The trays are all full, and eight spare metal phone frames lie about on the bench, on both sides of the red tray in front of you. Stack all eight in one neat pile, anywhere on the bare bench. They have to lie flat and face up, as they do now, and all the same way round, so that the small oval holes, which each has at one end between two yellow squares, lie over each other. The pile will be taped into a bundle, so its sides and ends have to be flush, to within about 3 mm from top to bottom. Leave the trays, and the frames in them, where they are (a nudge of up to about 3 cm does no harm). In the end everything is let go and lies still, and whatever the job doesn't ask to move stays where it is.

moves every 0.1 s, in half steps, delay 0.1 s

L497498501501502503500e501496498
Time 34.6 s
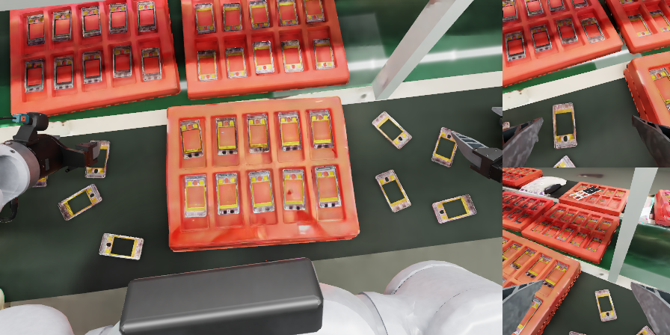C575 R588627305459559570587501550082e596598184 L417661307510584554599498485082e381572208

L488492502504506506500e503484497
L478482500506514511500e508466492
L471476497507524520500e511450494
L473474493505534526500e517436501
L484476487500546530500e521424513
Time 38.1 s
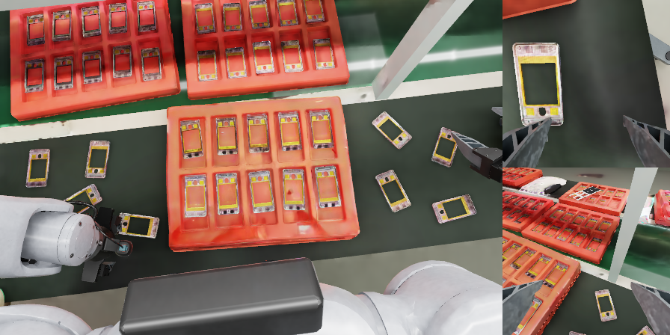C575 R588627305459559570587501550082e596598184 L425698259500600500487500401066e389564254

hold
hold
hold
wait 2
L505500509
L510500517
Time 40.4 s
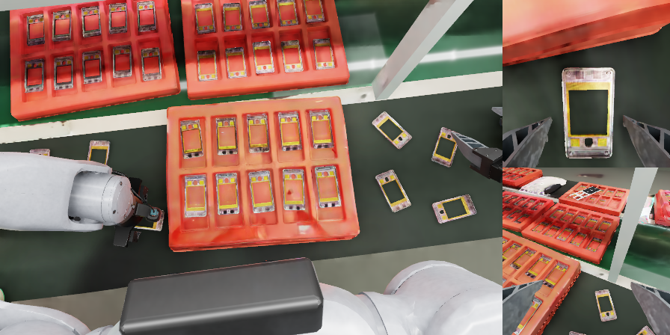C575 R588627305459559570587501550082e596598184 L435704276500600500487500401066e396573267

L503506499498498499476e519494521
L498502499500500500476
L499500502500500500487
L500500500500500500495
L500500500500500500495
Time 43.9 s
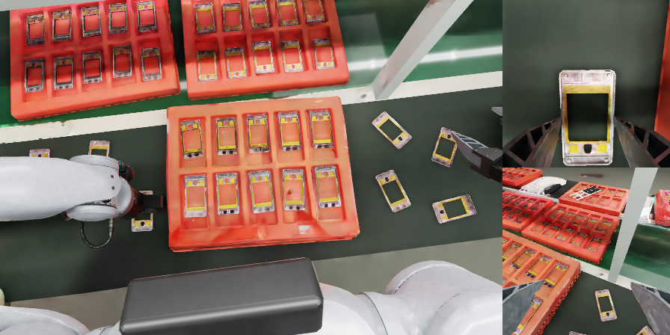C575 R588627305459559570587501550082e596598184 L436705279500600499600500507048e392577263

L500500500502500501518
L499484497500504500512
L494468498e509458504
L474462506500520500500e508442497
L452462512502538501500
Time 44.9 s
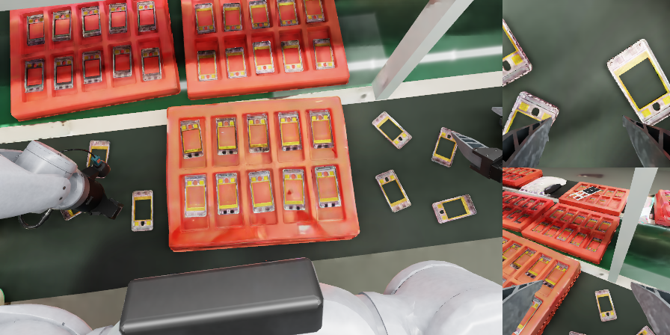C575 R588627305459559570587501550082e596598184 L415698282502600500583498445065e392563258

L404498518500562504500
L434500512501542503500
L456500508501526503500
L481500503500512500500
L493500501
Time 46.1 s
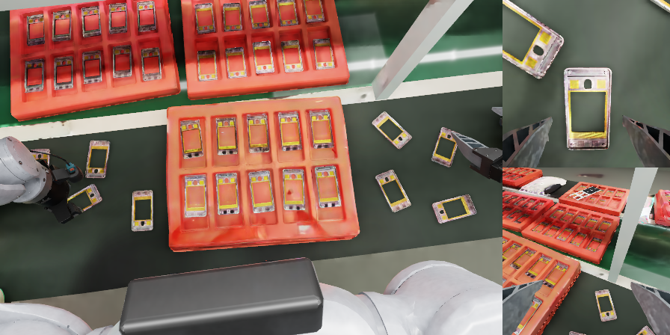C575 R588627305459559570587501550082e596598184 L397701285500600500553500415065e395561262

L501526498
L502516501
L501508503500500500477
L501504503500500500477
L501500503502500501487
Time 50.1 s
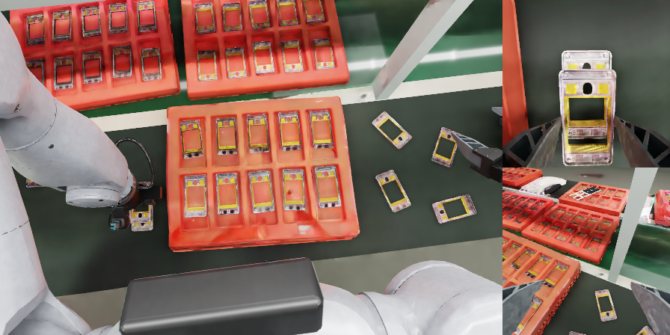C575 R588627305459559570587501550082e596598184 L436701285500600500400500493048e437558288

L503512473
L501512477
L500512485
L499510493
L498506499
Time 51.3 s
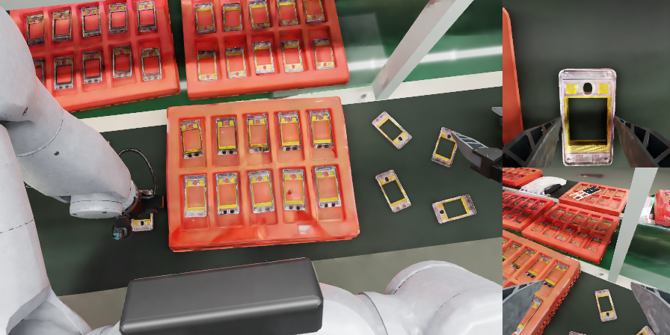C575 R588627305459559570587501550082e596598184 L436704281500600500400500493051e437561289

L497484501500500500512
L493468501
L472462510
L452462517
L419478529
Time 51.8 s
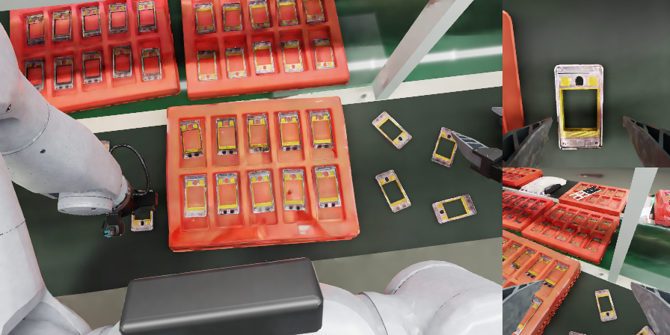C575 R588627305459559570587501550082e596598184 L433699282500600500400500494065e435556287

L397492540
L380498543502496501500
L381498542
L377500542
L379500541499496502500
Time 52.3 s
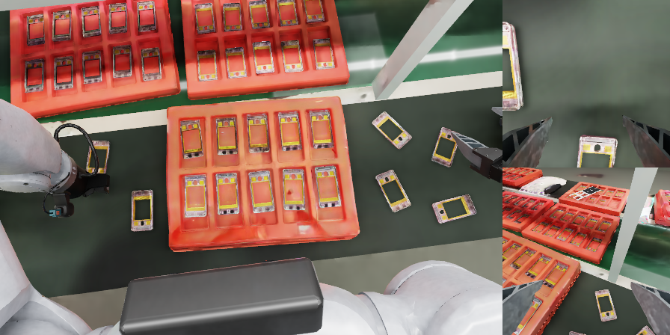C575 R588627305459559570587501550082e596598184 L407696292501600500400501493065e426556284

L379500541
L380500543
L389504538e446540484
L400506532502496501500e447542482
L436508523
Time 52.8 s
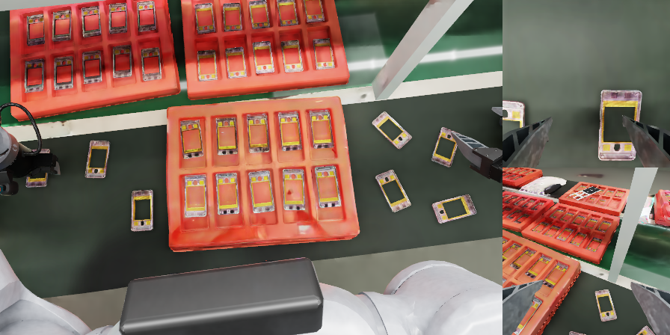C575 R588627305459559570587501550082e596598184 L378697302500600499400500491065e415564282

L460508514
L485504505
L495502502
hold
hold
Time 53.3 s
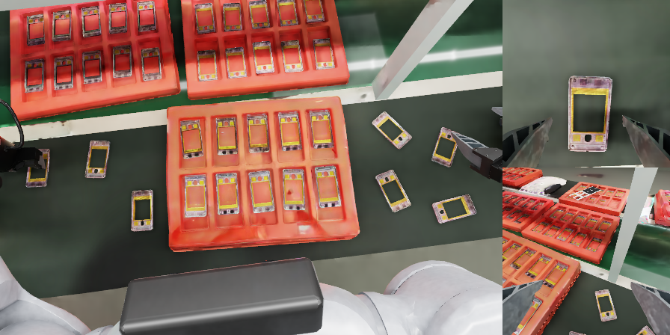C575 R588627305459559570587501550082e596598184 L371698305500600500400500490065e411569281

L504500500
L504500500
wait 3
L499512508500504500500
L494526515500508500500
L493536512499506502500
L495538507499504502500
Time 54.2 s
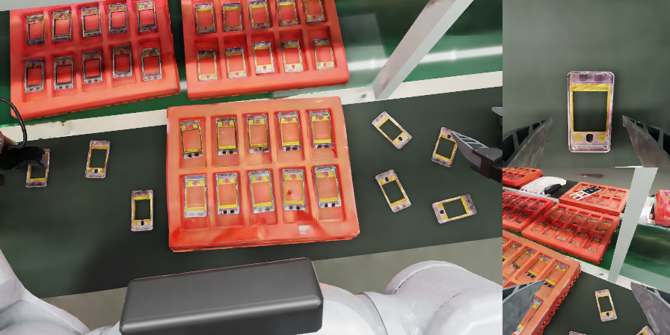C575 R588627305459559570587501550082e596598184 L370701306500600500400500493065e411573281

L497528503e482524490
L497516501e478512486
L499506502501498498477
L499502502501500498477
L496500500500500500487
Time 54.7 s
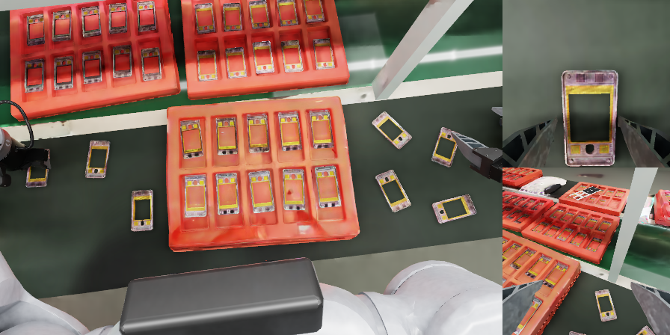C575 R588627305459559570587501550082e596598184 L370706307500600500400500495052e408577280

L496500500500500500495
L498502499500500500495
L498502499500500500495
L498500499500500500505
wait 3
L503484499500498500500
L503468497500494500500
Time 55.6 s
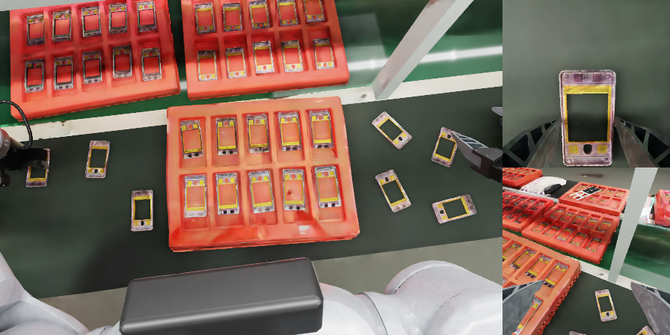C575 R588627305459559570587501550082e596598184 L370705307501600500400501494048e408576279

L516458494501476503500
L529458488501462503500
L552472478501440498500e489444478
L563488474501422498500e486456477
L577498467500414496500
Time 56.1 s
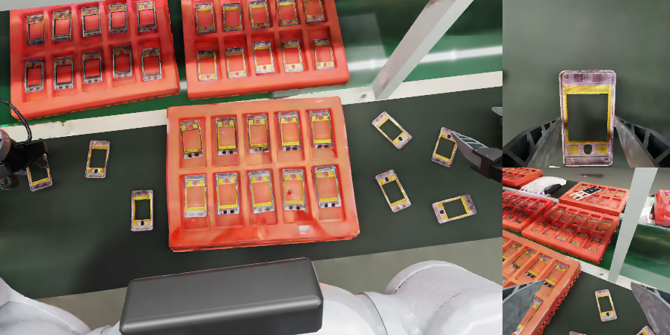C575 R588627305459559570587501550082e596598184 L376698303498600500409499458048e407565277

L577498465499414497500
L575496464501414498500
L575496464501414498500
L575498464501414498500
L577498467501412498500
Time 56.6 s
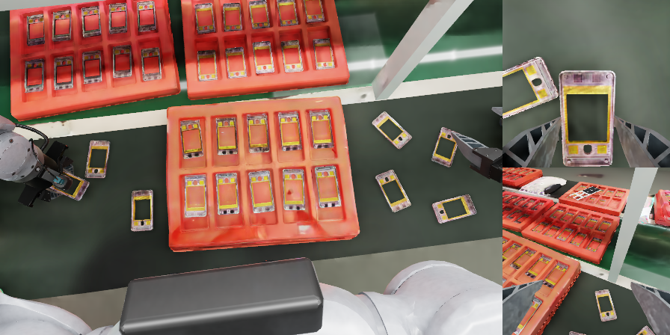C575 R588627305459559570587501550082e596598184 L394698294499600500469500405048e405559272

L575498464499412497500
L575496464500414496500
L577498465502414496500
L577498465501412498500
L577498465501412498500
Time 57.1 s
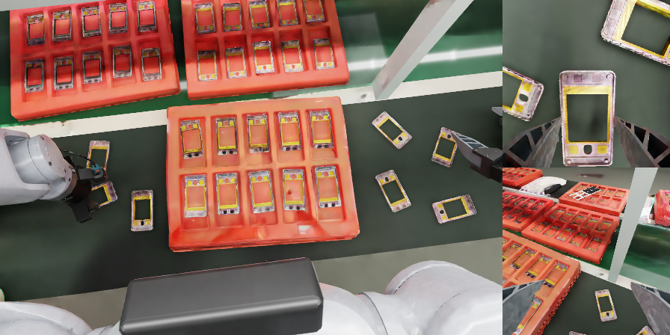C575 R588627305459559570587501550082e596598184 L411698285499600500549501413048e397560264

L578498463502414496500e449548446
L579498461500414496500e455552451
L579500461500412496500
L572500467502422496500
L563500468499432497500
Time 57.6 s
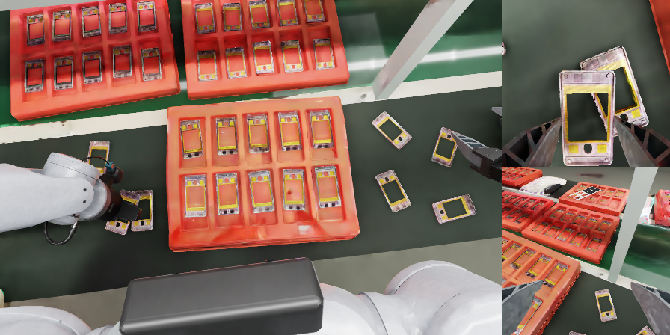C575 R588627305459559570587501550082e596598184 L429698276499600500597501476048e388570255

L544500477499454497500
L528500485499474497500e509500519
L512504496500488500500e515492528
L502510505
L500508504
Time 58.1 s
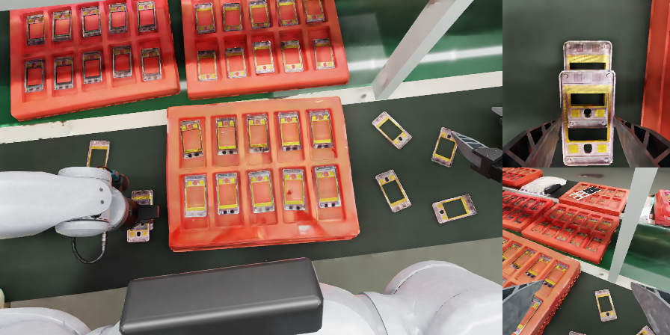C575 R588627305459559570587501550082e596598184 L437698272500600500600500507048e388573257

hold
hold
hold
L499504517
L498508532
L498510532
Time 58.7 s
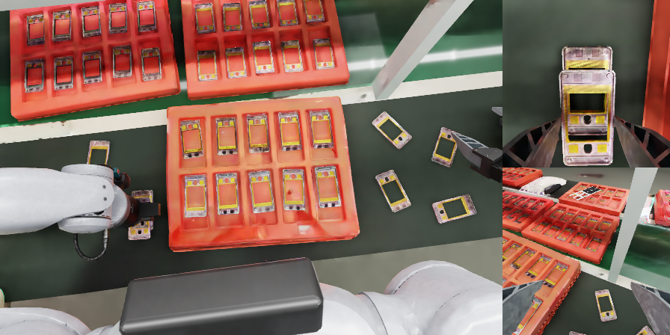C575 R588627305459559570587501550082e596598184 L437700275500600500600500507048e390574259

L498512525e525492534
L499512513e525488534
L495510507
L496506498
hold
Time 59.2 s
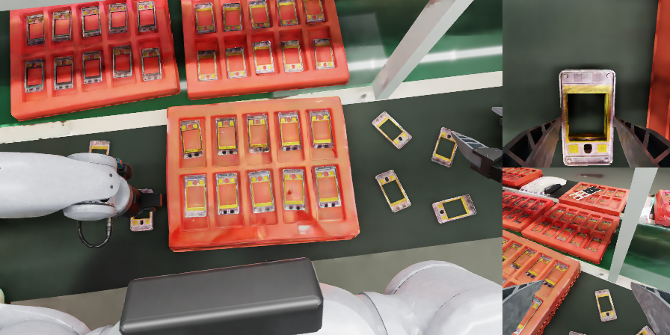C575 R588627305459559570587501550082e596598184 L436702279500600500600500507048e394573265

Le511490511
Le511490511
hold
hold
hold
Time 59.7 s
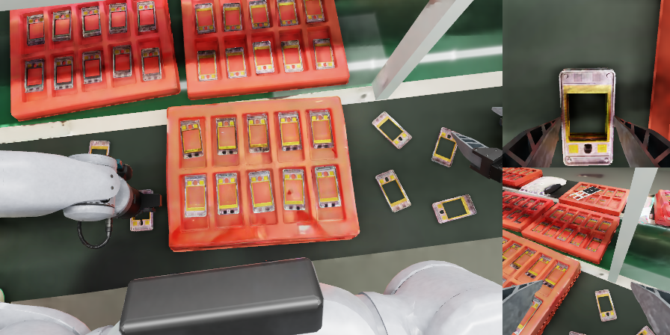C575 R588627305459559570587501550082e597598185 L436702279500600500600500507048e395572266

hold
R504504502497502501484 L500500500500500500518
R507510503496504505484 L500500500500500500518
R517522505488510508491 L498484504500500500512
R526532506482516512500 L495468507e502466494
R532542511475520513500 L480462522e501456487
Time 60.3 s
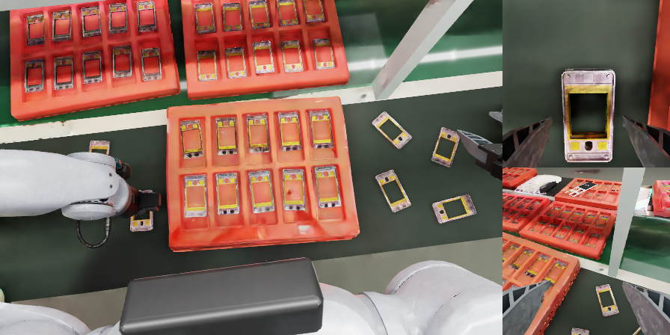C575 R591630305461561569589507545067e598597186 L436701279500600500600500507065e395570266

R537550511470524514500 L465462537500504500500
R538552513467526512500 L440478566502506501500
R538552513465528511500e535478541 L424492583502506501500
R539550516466528508500e538476544 L410500591502506501500
R541558511464528504500 L410500592502506501500
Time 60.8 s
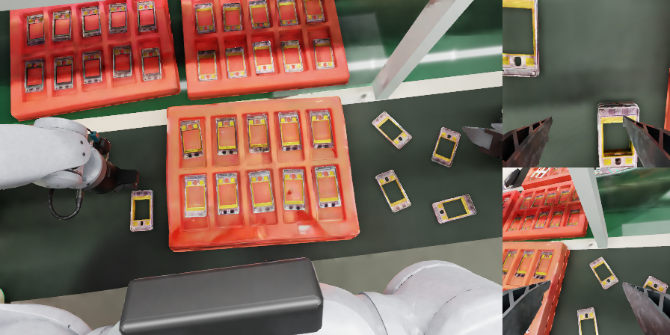C575 R601642308468575558595527516067e605595194 L424695292501600499600499502065e395564264

R538554512464530504500 L416508582501504503500
R538552513464532503500e540436560 L428514574501506503500
R540558508462532497500 L451516549
R541558506463532495500 L468512530
R531548509469528496500 L489508511
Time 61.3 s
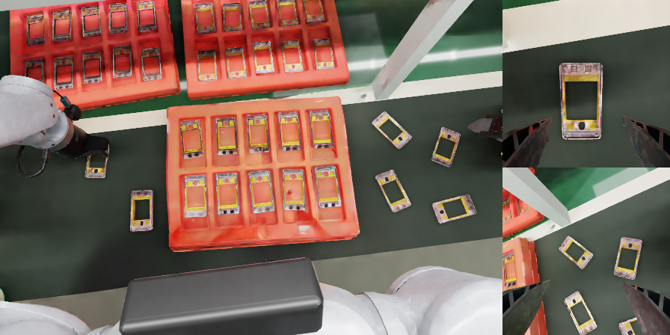C575 R612656310481590539593529477067e613586208 L407697310500600500600500497065e397567267

R527540509474524496500e520456567 L497504503e511498511
R518528508482516497500e513458551 Le511494511
R513524499487508495500
R506512496493504497500
hold
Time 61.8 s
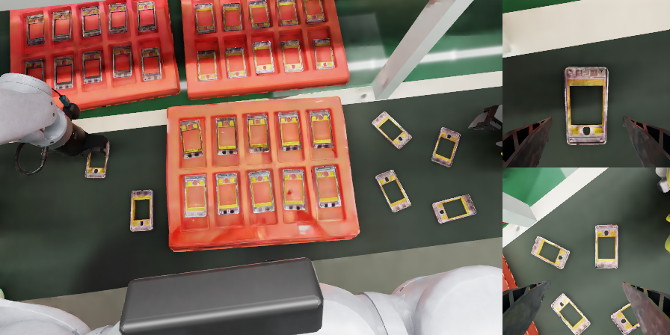C575 R617664312489596526588521457067e617580219 L406698311500600500600500497065e399568269

hold
hold
hold
L500512500
L500526500
L501536498
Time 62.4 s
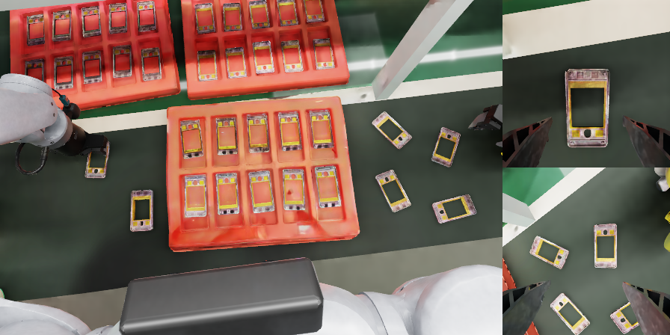C575 R617664312490596526588521457067e617580220 L406699311500600500600500497065e399568270

L501538498
L501526498
L502516496e515504515
L503506499500500500477e515496515
L499502497499502502477
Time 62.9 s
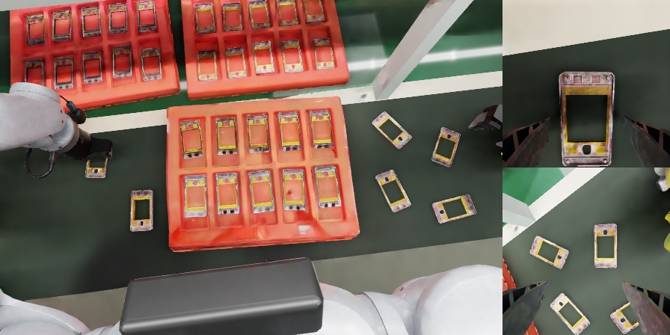C575 R617664312490596526588521457067e617580220 L406705311501600500600499498060e401573273

L500500500500502500487
L501502498500500500495
L499502497500500500495
L499500497500500500495
L501500498498500499505
hold
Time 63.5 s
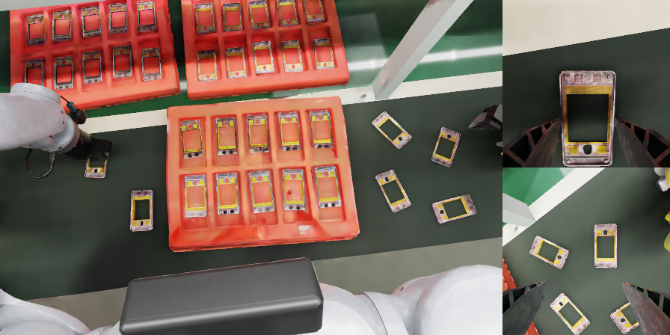C575 R617664312490596526588521457067e617580220 L406706311500600500600500497048e402572274

hold
hold
hold
L503484497
L505466493
L519454475502498501500
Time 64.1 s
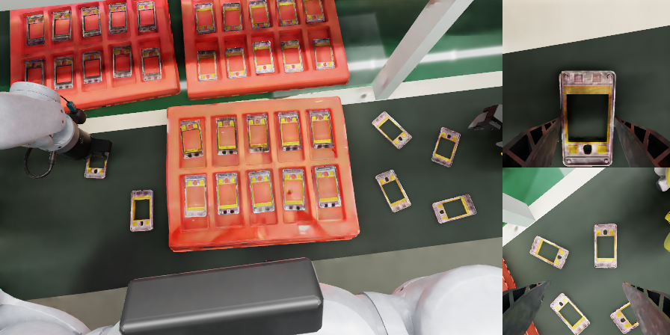C575 R617664312490596526588521457067e617580220 L406704310500600499600500497048e401571273

L535452456502496501500
L564470425501494498500
L578488407501492498500
L588498387497492497500
L590498388496494498500e498492495
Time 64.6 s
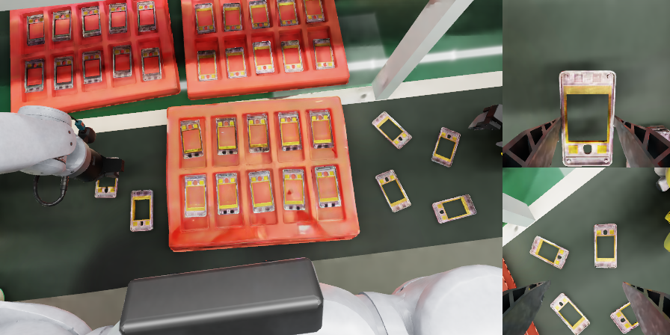C575 R617664312490596526588521457067e617580220 L419697294499600501600501503048e398562267

L583498398498494499500e501500503
L572498409498496499500
L551500435
L535500456499498497500
L515506485
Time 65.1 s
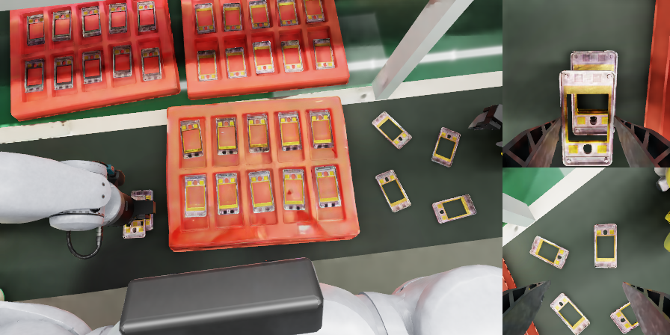C575 R617664312490596526588521457067e617580220 L435697274500600500600500507048e398563267

L505512498
L500508506
L500502504
hold
hold
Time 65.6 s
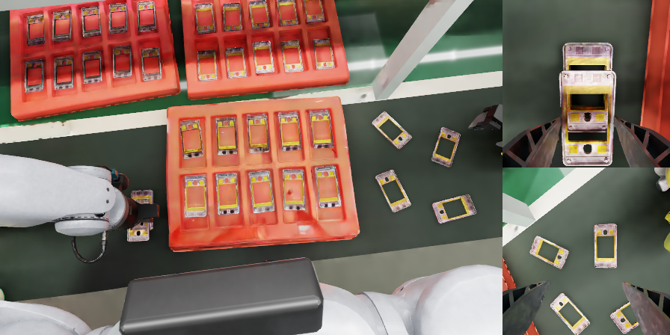C575 R617664312490596526588521457067e617580220 L437698273500600500600500508048e398565268

hold
L500504515
L499508530
L497512533
L497514527
L499512513
L498510504
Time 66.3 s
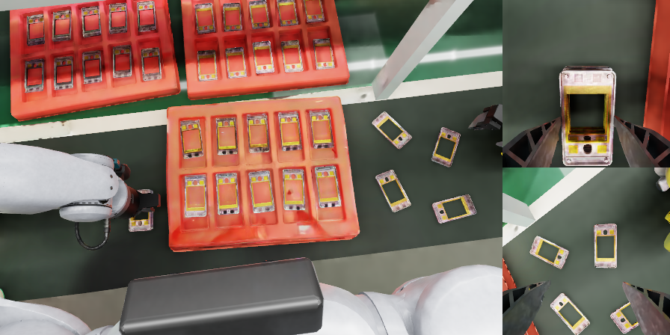C575 R617664312490596526588521457067e617580220 L436700279500600501600500508048e400566270

L500506500
Le512496512
Le511494509
L496500500
hold
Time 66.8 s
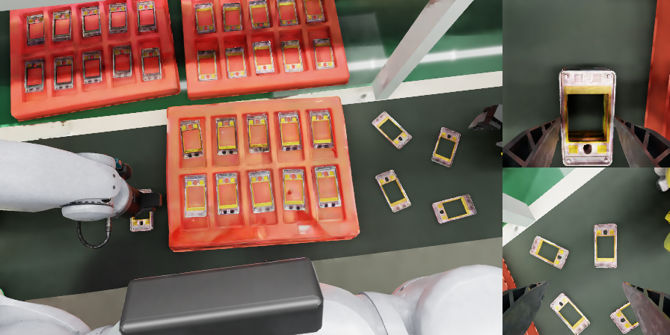C575 R617664312490596526588521457067e617580220 L437701279500600500600500508048e401566272

hold
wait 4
R501510503 L500500500500500500518
R502518505496500498500 L500500500500500500518
R505538509491498496500 L497482501500500500512
R505554513489498495500 L494466504
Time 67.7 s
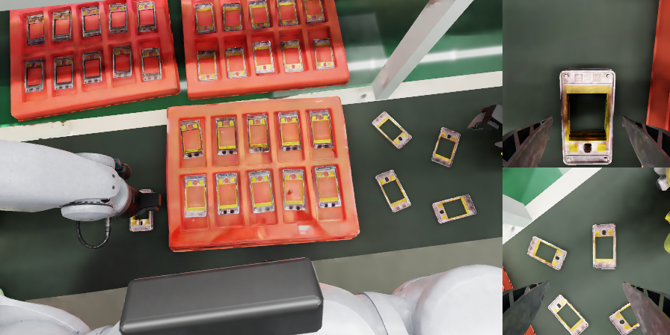C575 R618666313491597524588519457067e618580223 L436701279500600500600500508065e401565270

R508574516485496494500 L477432514500506500500
R509584519482496492500 L460406524500510500500
R508590523480496492500 L433418546502514501500
R508592523480496492500 L412442556502516501500
R505580519483496495500 L394472562502516501500
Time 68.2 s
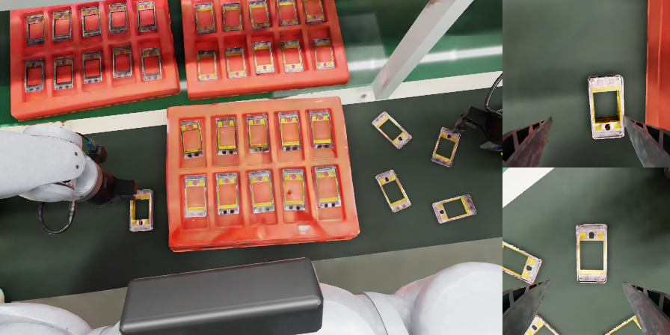C575 R621685317497599510590507456067e618583241 L426684284501600499600499498065e398552261

R504570517484496496500 L393490564504518502500
R504548510489496495500 L393500560501518503500
R500530506493496497500 L394500558499518502500
R499514502 L403502551499516502500
R500506500 L413502544499514502500
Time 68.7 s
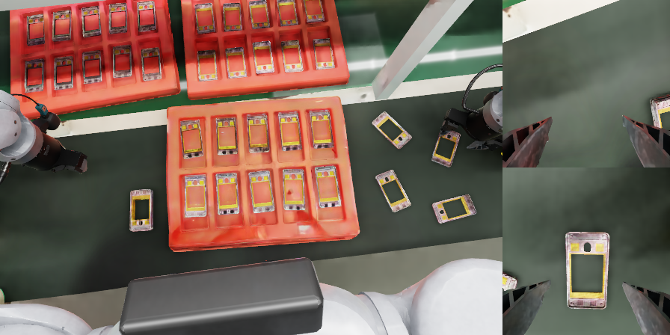C575 R622697320500600500591500458067e615588256 L400682300500600500598500480065e396552258

L440502529500510500500
L461502521
L485502509
L497502503
hold
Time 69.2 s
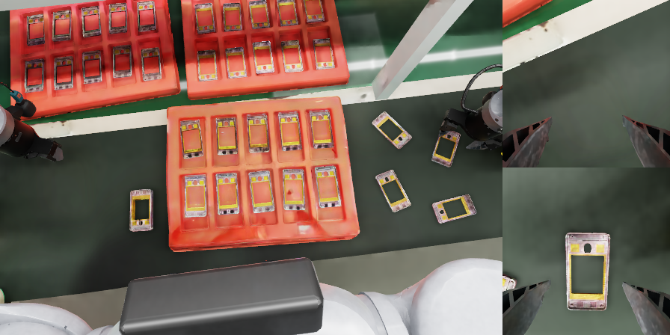C575 R622698320500600500591500459067e615588256 L389682305500600500597500474065e396555260

hold
R499514497
R499528497
R499536497
R501536498
R501526498
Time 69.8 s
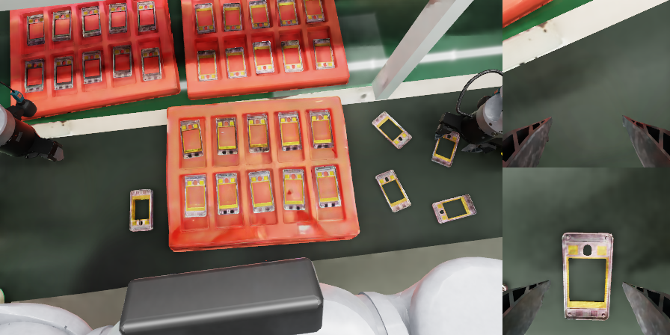C575 R622703320500600500591500459067e614589258 L389682306500600500597500474065e396555260

R501516498
R500506500500500500476
R500502500500500500476
R500500500500500500487
R500500500500500500495
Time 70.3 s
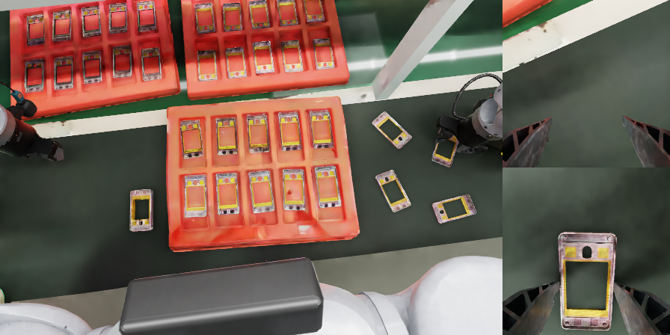C575 R622706320500600500591500459048e614590260 L389682306500600500597500474065e396555260

R500500500500500500495
R500500500500500500495
R496482500502498501505
R494466500502496501500
R470428499509476504500
R445402497515456506500
R408402492525434513500
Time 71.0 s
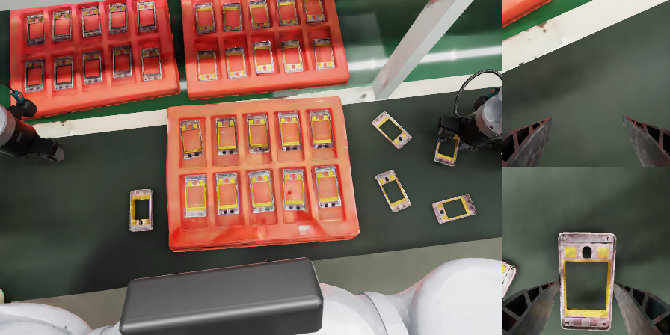C575 R618697318499600502596502472048e616587254 L389682306500600500597500474065e396555260

R386416487531418515500
R372452475529412514500
R372478475528412510500
R367494471520412504500
R366498468513414499500
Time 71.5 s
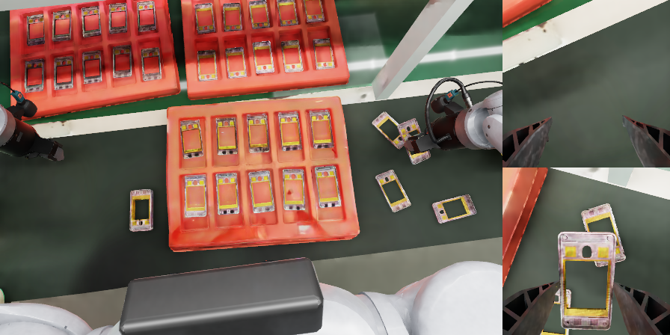C575 R589683315481596519587508548048e619583238 L389682306500600500597500474065e396555260

R361498475510414498500
R359498474508416497500
R358498476507418499500
R359498474506420500500
R358498476506422500500
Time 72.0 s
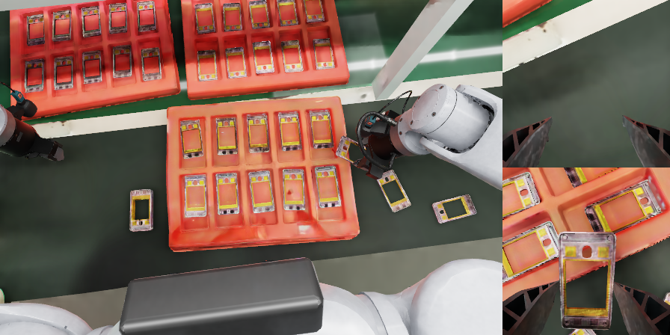C575 R556684308474596509531499595048e617585250 L389682306500600500597500474065e396555260

R357496475504422500500
R357496475504424500500
R358496478504426500500
R358496476504428502500
R358496476504430502500
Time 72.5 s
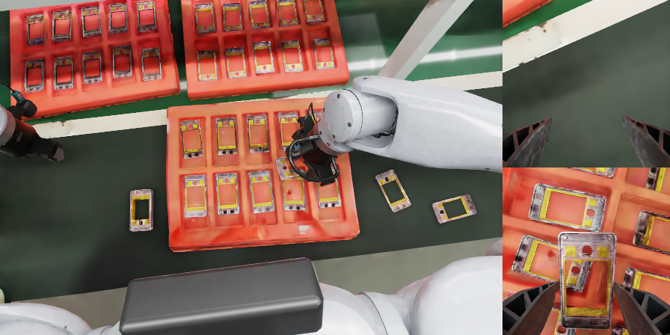C575 R522684302474596495466496594048e604591275 L389682306500600500597500474065e396555260

R359498474504432502500
R358498476506434502500
R360498477506436500500
R361496475507438499500
R361496475511442494500
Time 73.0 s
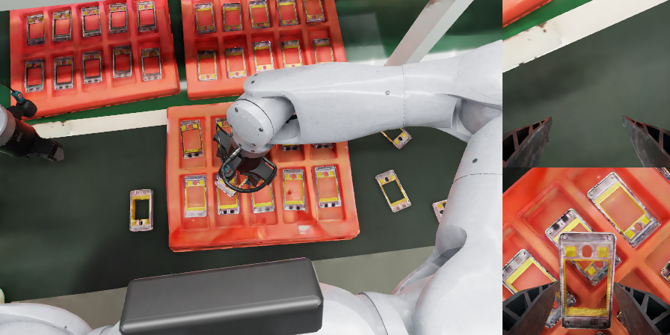C575 R489684296480597484420493560048e574593299 L389682306500600500597500474065e396555260

R362498473514444493500
R358498471516444492500e323500509
R360498472519448491500e322500487
R358508467518452492500
R365520470518454492500
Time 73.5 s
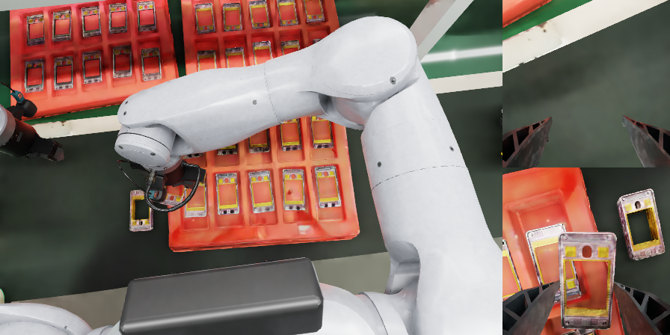C575 R456684291494599491401496517048e533593303 L389682306500600500597500474065e396555260

R392542473514466493500
R416558474510474496500
R453550483506486496500
R478532486
R492520492e498532488
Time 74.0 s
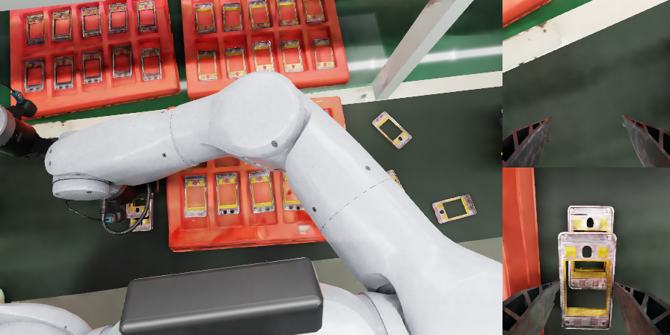C575 R436694286500600500400500493048e507598291 L389682306500600500597500474065e396555260

R497518492e505532493
R499510487
R502504496
hold
hold
